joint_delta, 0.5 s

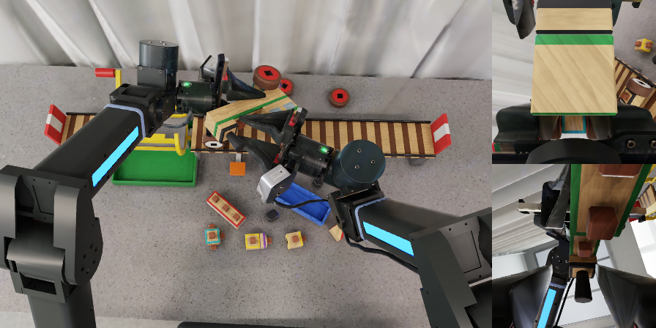R joints 17 114 46 74 -49 -65, 398 8 305, 40 91 6, -30 19 -94, 47. L joints -12 131 95 -9 69 -64, 473 -16 262, 5 -97 -25, -33 22 -92, 31. Camera 150 3 845, 33 1 -94, -1 -100 -1

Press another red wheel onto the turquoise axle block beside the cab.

R508508507495516503499 L496496498522494486469
